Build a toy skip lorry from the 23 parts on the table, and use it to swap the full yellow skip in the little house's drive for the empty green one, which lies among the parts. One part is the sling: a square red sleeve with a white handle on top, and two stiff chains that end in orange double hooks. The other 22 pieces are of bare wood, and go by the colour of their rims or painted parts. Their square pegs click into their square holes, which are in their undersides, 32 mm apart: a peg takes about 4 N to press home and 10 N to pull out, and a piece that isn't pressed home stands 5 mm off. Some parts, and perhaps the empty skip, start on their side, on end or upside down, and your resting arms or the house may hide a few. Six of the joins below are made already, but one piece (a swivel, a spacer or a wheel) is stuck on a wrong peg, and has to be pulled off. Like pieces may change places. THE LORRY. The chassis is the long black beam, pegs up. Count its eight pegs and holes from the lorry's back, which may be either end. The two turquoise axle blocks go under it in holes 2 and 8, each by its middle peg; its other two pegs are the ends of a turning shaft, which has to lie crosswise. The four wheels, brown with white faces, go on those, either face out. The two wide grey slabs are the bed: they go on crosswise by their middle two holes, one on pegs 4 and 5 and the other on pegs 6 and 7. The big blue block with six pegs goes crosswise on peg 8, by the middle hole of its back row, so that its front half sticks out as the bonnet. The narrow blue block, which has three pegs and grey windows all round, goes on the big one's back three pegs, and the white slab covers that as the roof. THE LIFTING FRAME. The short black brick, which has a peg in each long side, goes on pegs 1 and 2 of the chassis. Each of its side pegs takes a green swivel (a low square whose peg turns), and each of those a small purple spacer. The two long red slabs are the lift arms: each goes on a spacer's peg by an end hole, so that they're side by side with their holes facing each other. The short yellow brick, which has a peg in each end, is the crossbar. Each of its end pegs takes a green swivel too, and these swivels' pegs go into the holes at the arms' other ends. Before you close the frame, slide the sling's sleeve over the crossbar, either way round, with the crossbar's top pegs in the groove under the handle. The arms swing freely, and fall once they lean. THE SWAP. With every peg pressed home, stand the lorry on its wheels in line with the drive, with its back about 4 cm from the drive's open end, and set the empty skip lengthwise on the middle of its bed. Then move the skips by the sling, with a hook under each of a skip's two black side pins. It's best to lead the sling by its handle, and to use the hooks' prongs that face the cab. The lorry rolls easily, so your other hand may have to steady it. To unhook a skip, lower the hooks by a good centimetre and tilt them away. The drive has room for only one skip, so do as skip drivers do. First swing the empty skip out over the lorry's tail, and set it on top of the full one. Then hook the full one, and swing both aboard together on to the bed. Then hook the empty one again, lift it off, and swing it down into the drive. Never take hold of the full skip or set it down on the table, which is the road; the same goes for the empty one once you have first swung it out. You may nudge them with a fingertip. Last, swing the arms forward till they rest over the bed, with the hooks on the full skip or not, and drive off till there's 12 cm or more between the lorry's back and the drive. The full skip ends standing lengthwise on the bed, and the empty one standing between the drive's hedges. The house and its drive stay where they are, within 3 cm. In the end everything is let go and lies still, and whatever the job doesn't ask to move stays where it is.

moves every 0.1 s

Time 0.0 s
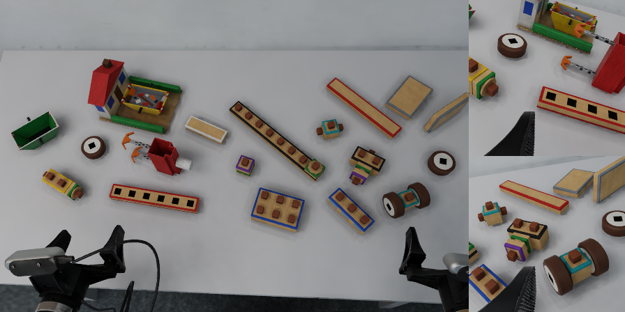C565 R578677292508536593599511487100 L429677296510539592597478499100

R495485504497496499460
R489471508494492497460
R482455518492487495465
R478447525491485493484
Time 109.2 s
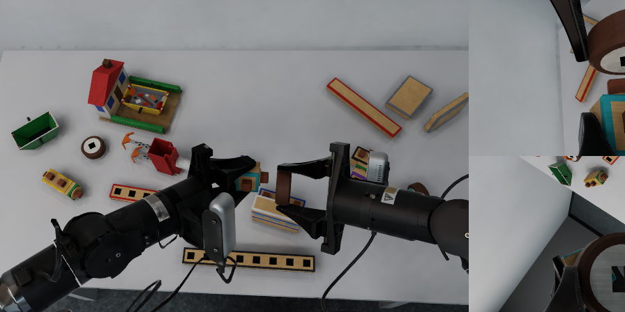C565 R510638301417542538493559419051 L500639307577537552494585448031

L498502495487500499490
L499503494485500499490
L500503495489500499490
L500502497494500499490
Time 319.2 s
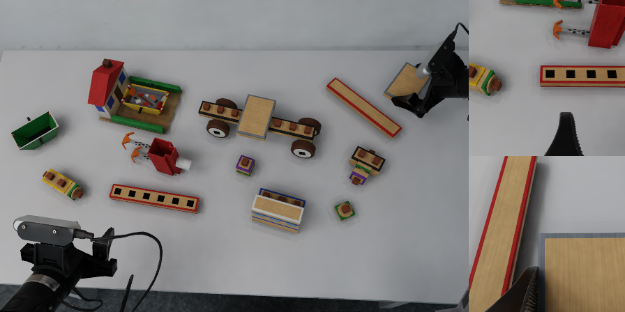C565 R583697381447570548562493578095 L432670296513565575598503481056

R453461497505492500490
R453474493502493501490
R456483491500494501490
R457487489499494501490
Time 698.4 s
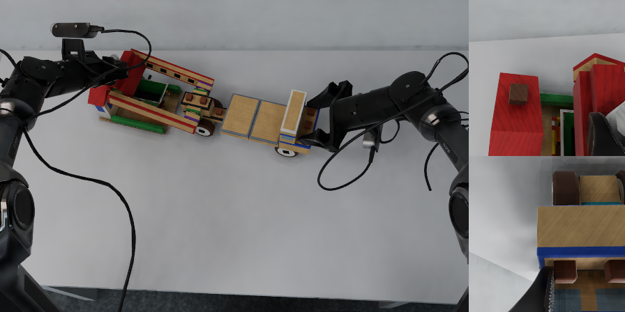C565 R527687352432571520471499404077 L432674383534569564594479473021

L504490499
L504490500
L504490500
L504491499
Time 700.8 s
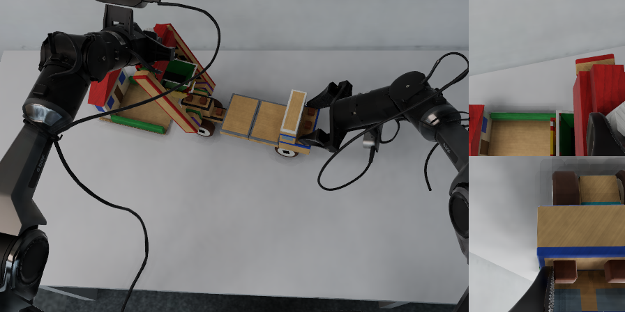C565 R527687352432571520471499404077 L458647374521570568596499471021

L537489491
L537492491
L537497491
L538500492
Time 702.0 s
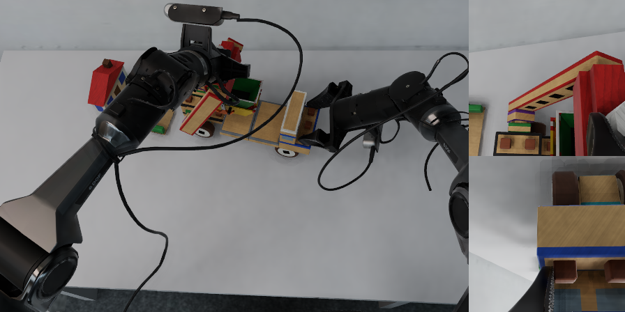C565 R527687352432571520471499404077 L487649365525570567596492473021

L517511500501501497490
L515509501502502498490
L512508501
L512508501502502499490
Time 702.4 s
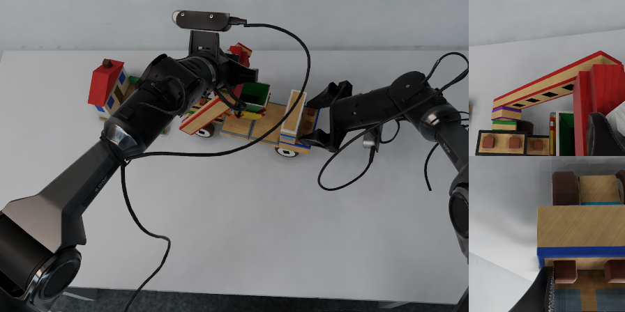C565 R527687352432571520471499404077 L490651364527570566596489473021

L512509501502502499490
L512509501501502499490
L510508502
L508506502
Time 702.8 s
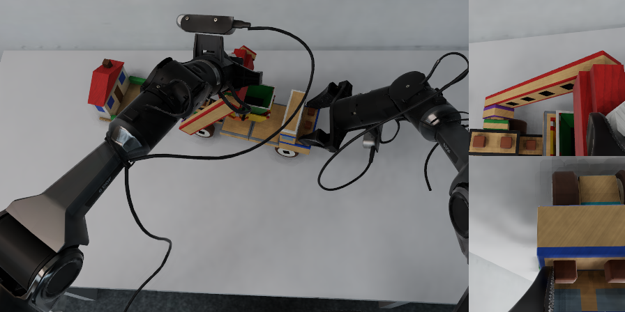C565 R527687352432571520471499404077 L492652363527570566596488473021

L507505502
L506505503
L506505503
L506505503
L505504502
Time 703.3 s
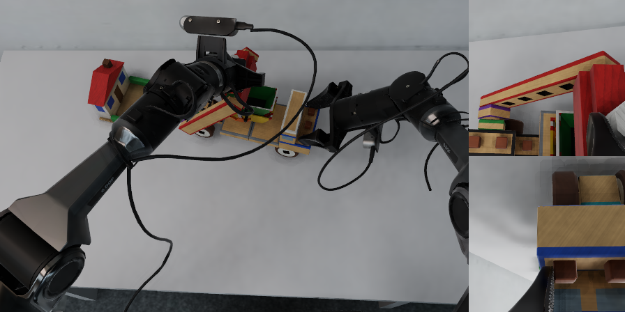C565 R527687352432571520471499404077 L493653363528570566595487472021

L503502503
L500500502
L499499502
hold
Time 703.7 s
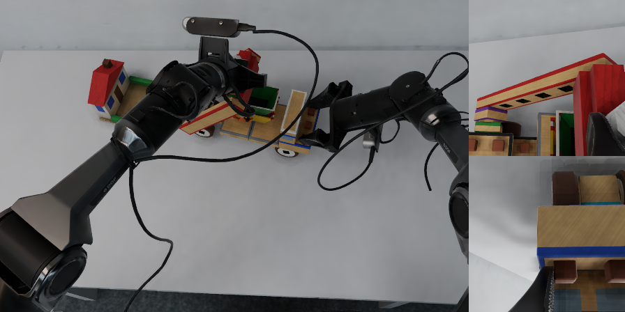C565 R527687352432571520471499404077 L494654363529569566595487472021

hold
L501501500
L503503499502500502490
L506505499502499503490
L507506499502499503490
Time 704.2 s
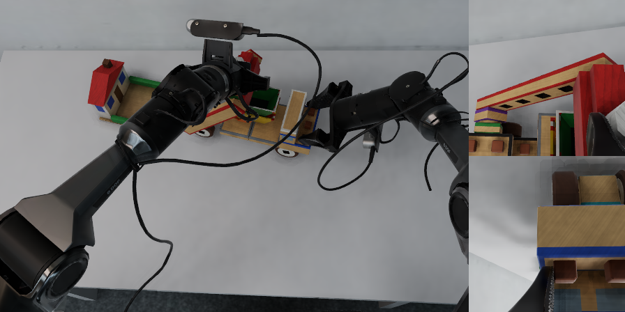C565 R527687352432571520471499404077 L495655363527569567595490472021

L507506499501499504490
L506506498501500504490
L503504499501500503490
L503503499501499504490
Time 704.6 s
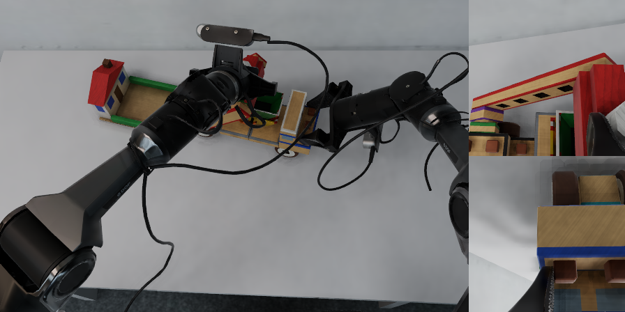C565 R527687352432571520471499404077 L498657362525569568596494471021

L503503499501499505490
L502503499501499505490
L503503499501499506490
L504504498501499507490
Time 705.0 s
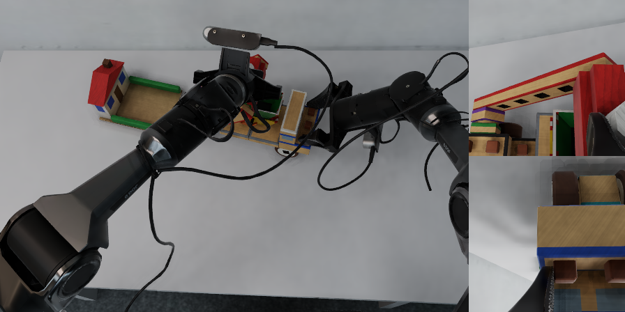C565 R527687352432571520471499404077 L499658362521569570596499472021

L503503499501499506490
L501501499500499504490
hold
hold
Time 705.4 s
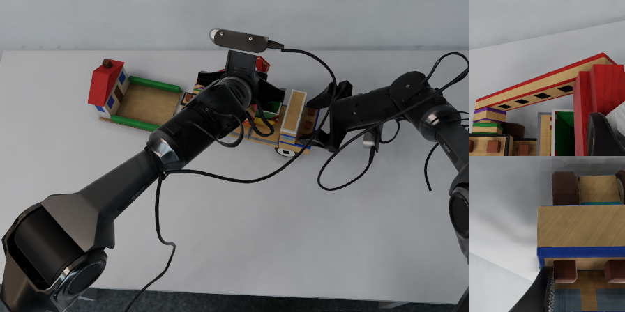C565 R527687352432571520471499404077 L500658362519569570596502472021

hold
hold
hold
hold
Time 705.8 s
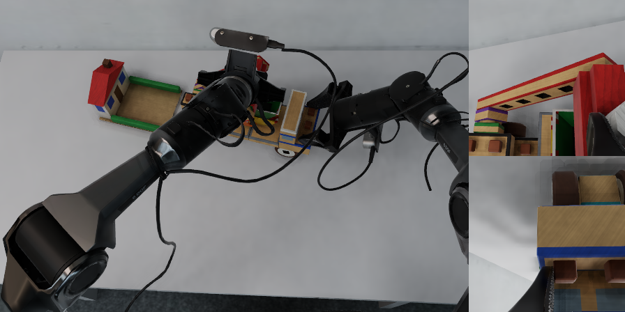C565 R527687352432571520471499404077 L500658362518569570596503472021

hold
hold
hold
L501503500501500502490
L503504500501500503490
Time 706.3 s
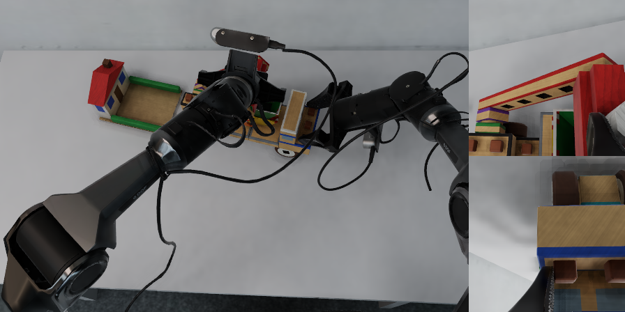C565 R527687352432571520471499404077 L500658362517569571596504472021

L505505500502500506490
L506505500502500508490
L506505500503500510490
L505504500503500512490
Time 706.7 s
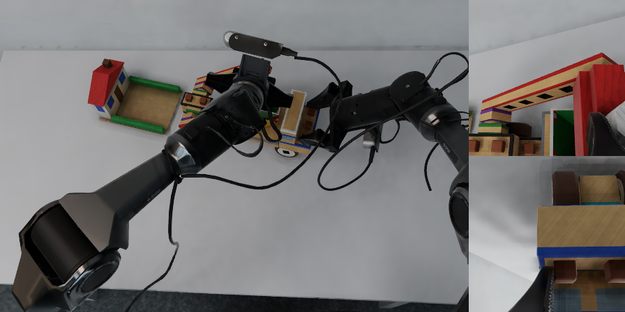C565 R527687352432571520471499404077 L502660361511568572595514472021

L504503500504499513490
L503502501504499513490
L501500501504499511490
L499498501503500509490
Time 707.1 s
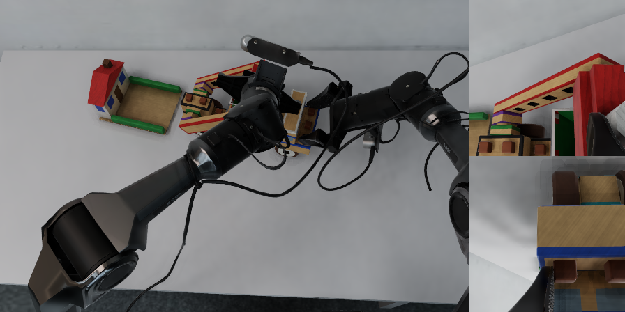C565 R527687352432571520471499404077 L503661361502566575592527473021

L496496502502500506490
L494494503501500504490
L493493503501500501490
L492493503500500499490
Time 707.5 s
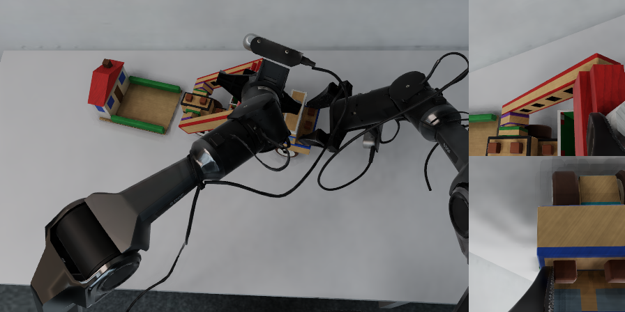C565 R527687352432571520471499404077 L503660361500566575591530473021

L491493503500500496490
L491491503499500494490
L491492503499500492490
L492493503498501492490
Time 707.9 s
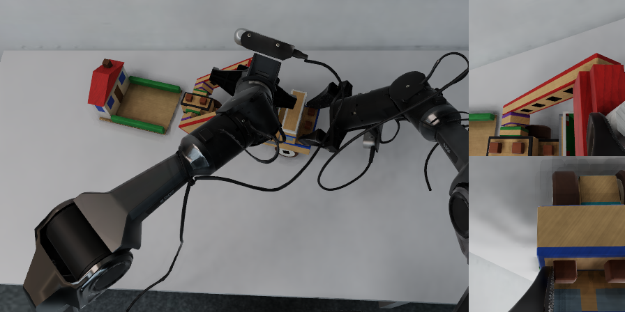C565 R527687352432571520471499404077 L501658362504567574593525473021

L492494502498501492490
L493495502498501491490
L493495502499501491490
L493496502499501491490
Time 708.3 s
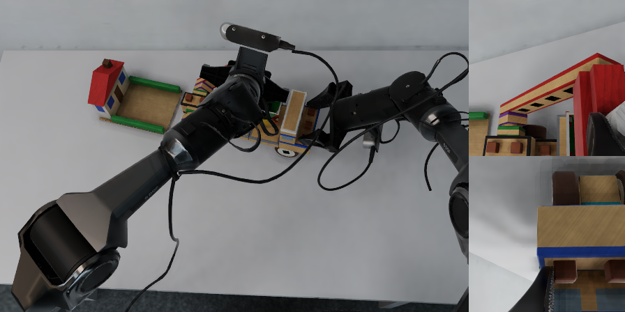C565 R527687352432571520471499404077 L499656362509568572595516473021

L493496502498501491490
L493496502498501491490
L493496502498501491490
L493496502498501490490
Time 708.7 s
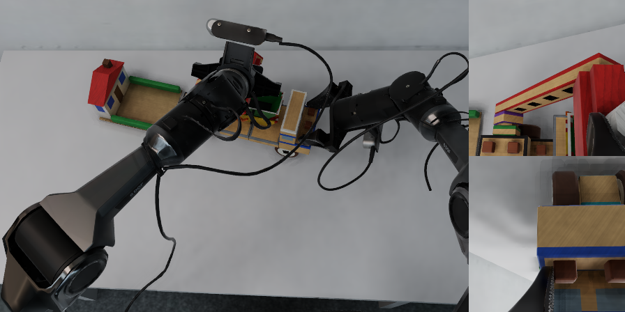C565 R527687352432571520471499404077 L497655363515569570596507472021

L494497501498501488490
L495498501498501487490
L496499501497501486490
L497500501497501486490
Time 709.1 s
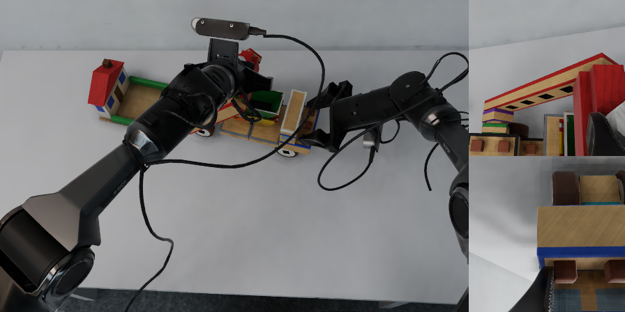C565 R527687352432571520471499404077 L495654363524569568596493472021

L497500501497501486490
L497500501497501486490
L496499502498500486490
L495499502498500486490
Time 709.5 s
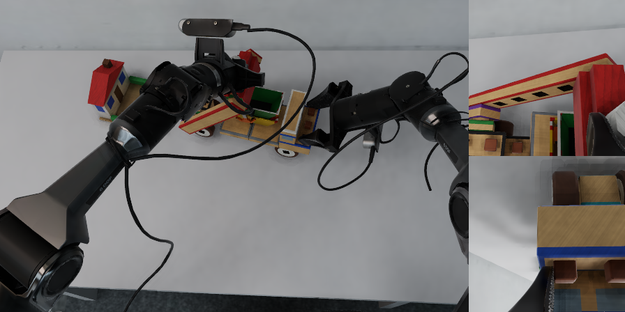C565 R527687352432571520471499404077 L494655363534568565594480472021

L494498502498500487490
L493497503498500488490
L492495503498500489490
L491495503499499489490
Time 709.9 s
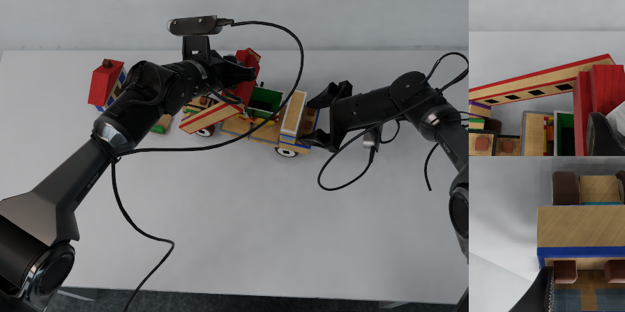C565 R527687352432571520471499404077 L492654364542567562591468473021

L490494503499499490490
L490494503499499490490
L489494503499499490490
L489495503499499490490
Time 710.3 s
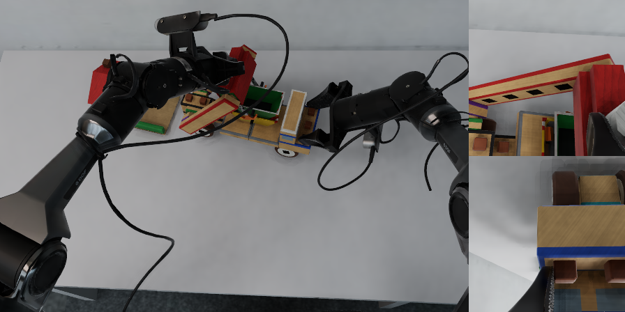C565 R527687352432571520471499404077 L490653365548564560588460473021

L489494503499499491490
L489494503499499491490
L492495502499499493490
L492496502499499494490
